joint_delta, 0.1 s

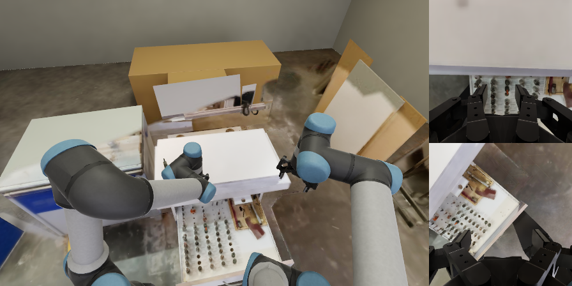R joints -203 -116 116 -88 -91 17, 327 -301 313, -3 0 -100, -64 -77 2, 85. L joints -219 -69 117 -137 -90 -49, 483 82 41, 0 1 -100, 17 -98 -1, 40. Camera -102 -1 987, 69 -1 -73, -1 -100 0

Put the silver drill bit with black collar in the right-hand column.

R500500500500500500501 L555491441565500555499
